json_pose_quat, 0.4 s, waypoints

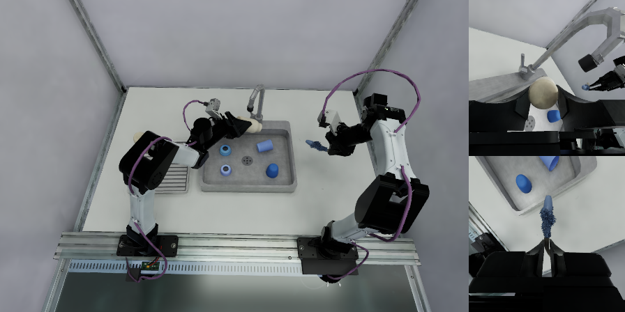R 292 -314 187, 27 48 -84, 89 -46 2, 11. L 426 -19 158, 71 -71 0, -51 -51 70, 52. Camera -169 15 931, 50 0 -86, 1 -100 1
{"right": {"position": [0.292, -0.314, 0.187], "rotation": [0.141, -0.818, -0.499, -0.249], "gripper": 0.011}, "left": {"position": [0.426, -0.019, 0.158], "rotation": [0.495, 0.707, -0.005, 0.504], "gripper": 0.052}}

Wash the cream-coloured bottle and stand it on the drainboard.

{"right": {"position": [0.285, -0.313, 0.183], "rotation": [0.152, -0.822, -0.496, -0.236], "gripper": 0.000}, "left": {"position": [0.426, -0.019, 0.161], "rotation": [0.500, 0.704, -0.001, 0.504], "gripper": 0.010}}
